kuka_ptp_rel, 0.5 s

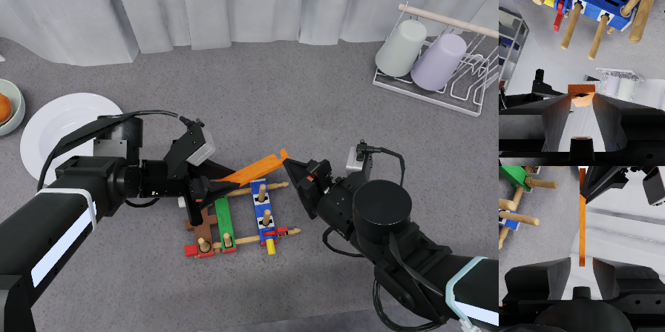R joints 20 88 17 50 -2 81, 348 -124 204, 85 35 -39, 31 26 91, 28. L joints -15 122 79 -21 63 45, 368 -29 178, -12 -90 -41, 95 2 -33, 26. Camera 157 6 756, 36 -11 -92, -29 -96 1

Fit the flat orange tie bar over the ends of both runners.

R: PTP_REL {A1 0.20, A2 3.31, A3 1.75, A4 1.53, A5 0.19, A6 0.07}
R: GRIP(28.3)
L: GRIP(0.0)
